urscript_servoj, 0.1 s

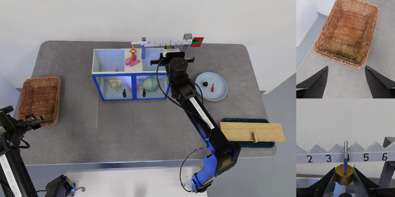R joints 22 98 93 -3 20 1, 528 -154 372, 99 3 -17, 4 -100 3, 24. L joints 31 60 68 -56 5 4, 254 435 251, 57 26 -78, 42 -91 0, 53. Camera 7 -18 1002, 42 -6 -91, -3 -100 5
servoj([0.3859, 1.7125, 1.6305, -0.0455, 0.3559, 0.0115]) # right
rq_move(183) # right
servoj([0.5498, 1.0511, 1.1798, -0.9768, 0.0807, 0.0738]) # left
rq_move(96) # left

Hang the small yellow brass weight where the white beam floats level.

servoj([0.3896, 1.7063, 1.5992, -0.0136, 0.3668, 0.0207]) # right
rq_move(255) # right
rq_move(97) # left
